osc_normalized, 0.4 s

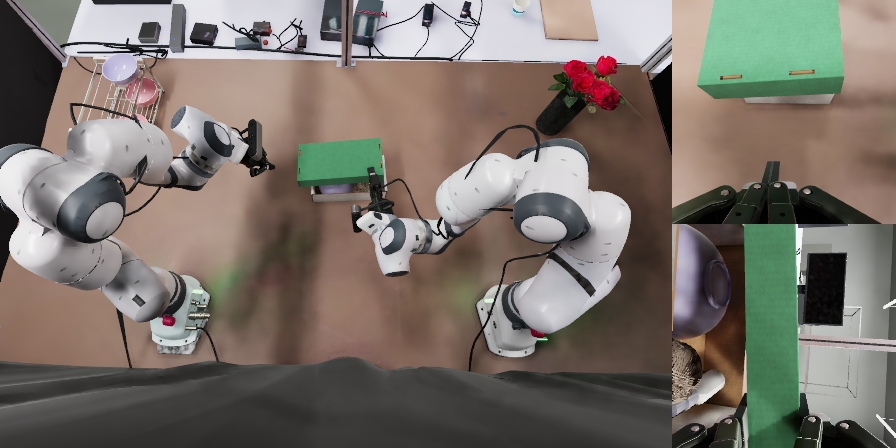R 394 -82 144, 97 20 -16, 15 10 98, 40. L 423 253 131, 4 -53 -85, -100 -8 0, 0. Camera -147 4 1219, 32 2 -95, 3 -100 -1

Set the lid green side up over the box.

[-0.003, -0.002, 0.004, 0.000, -0.003, -0.004, 1.00, 0.000, 0.000, 0.000, 0.000, 0.000, 0.000, 1.00]
